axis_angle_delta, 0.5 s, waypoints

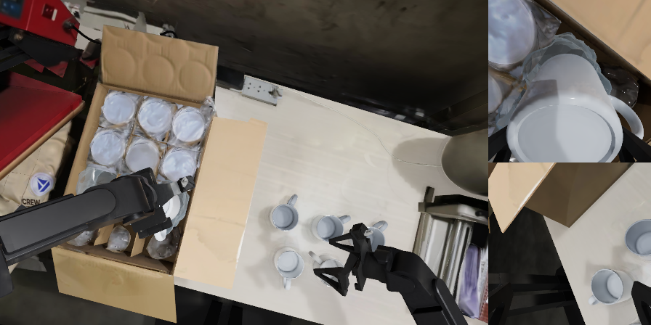R 312 -191 328, -10 81 -58, 69 -36 -63, 98. L 338 217 400, -3 2 -100, -81 -59 2, 81. Camera 375 20 1127, 13 4 -99, 24 -97 0

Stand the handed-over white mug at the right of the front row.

right position: 0.8 0.6 1.1; rotation: 0.99 0.08 0.14 4.1; gripper: 10.0
left position: 0.8 0.0 3.4; rotation: -0.35 -0.78 0.53 1.9; gripper: 6.8
